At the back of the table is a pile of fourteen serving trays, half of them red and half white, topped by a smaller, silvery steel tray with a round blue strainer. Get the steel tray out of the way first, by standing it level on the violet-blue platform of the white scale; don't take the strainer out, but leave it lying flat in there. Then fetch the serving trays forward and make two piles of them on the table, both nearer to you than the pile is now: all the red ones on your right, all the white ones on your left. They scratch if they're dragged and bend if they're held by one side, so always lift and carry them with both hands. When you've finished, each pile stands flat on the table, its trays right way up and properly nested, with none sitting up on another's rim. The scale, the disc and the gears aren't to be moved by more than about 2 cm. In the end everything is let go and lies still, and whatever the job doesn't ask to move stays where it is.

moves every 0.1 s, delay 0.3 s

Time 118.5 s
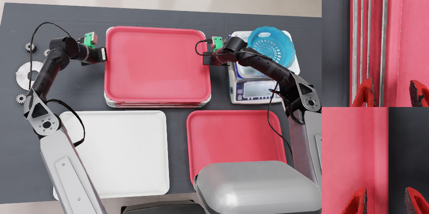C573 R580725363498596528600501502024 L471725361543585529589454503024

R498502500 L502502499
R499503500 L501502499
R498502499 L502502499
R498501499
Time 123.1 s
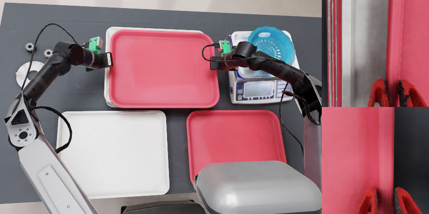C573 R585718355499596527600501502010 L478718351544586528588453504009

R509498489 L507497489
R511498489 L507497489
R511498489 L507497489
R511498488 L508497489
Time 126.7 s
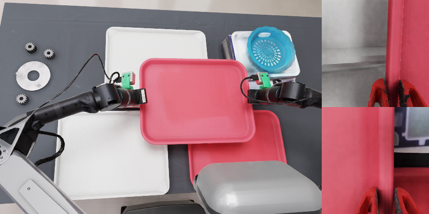C573 R616710320498596528600501503010 L509711315543585529589454504009

R513504486 L512502488
R513504486 L512502489
R513504487 L512502489501500500492
R513504487 L512501489
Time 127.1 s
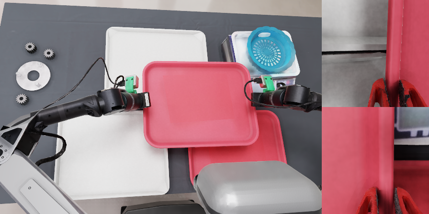C573 R619710317498596528600501503010 L511711313543585529589454504009

R513504486 L512501489
R514504486 L512501489
R510504490 L508501493
R510504490 L508501493
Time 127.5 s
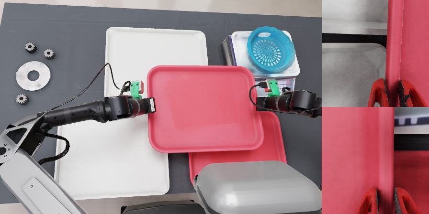C573 R623710313499596528600500503010 L516711308543585530589454504009

R511504489 L510501492
R514505487 L512502490
R514505487 L513502490
R514505486 L512502490
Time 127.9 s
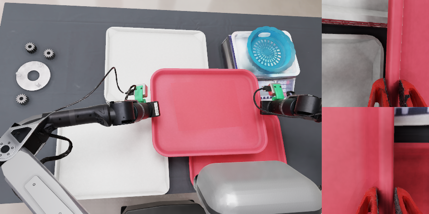C573 R627710309499596528600500503010 L519711305543585530589454504009

R514505486 L512502490
R513505487 L512502490
R513505487 L512503490
R514506487 L512503490
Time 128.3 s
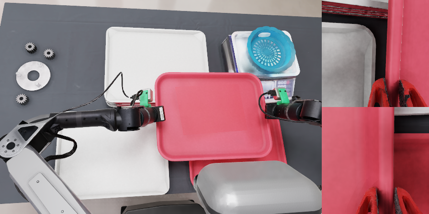C573 R631711306499596528600500503010 L523712301543585530589454504009

R514506487 L513504490
R514506487 L513504490
R514506487 L513504490
R514507486 L513503490
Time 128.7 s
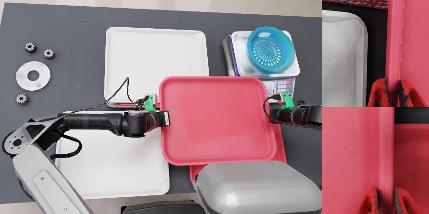C573 R636711302499596528600500504010 L528712297543585530589454504009

R514507486 L513503490
R514506486 L513504489
R511505490 L509503493
R511505490 L510503493
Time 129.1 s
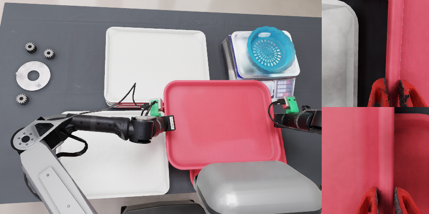C573 R640712298499596528600501503010 L533713294543585530589454504009

R512505489 L511503492
R514506487 L514503490
R514506486 L514503489
R514506486 L514503490
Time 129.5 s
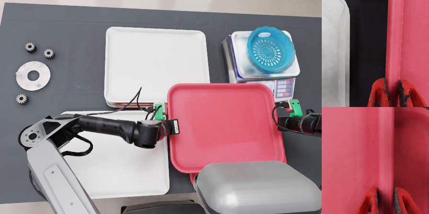C573 R644713296499596528600500504010 L536714291543585530589454504009

R514506486 L515504490
R515506487 L515504490
R514506486 L515503489
R511505489 L511502492
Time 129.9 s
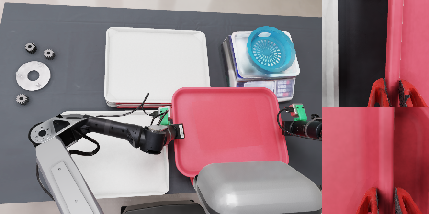C573 R648714292499596528600500503010 L540715288543585530589454504009

R511505489 L511503492
R512506489 L512504491
R514506487 L514504489
R514507486 L515504489
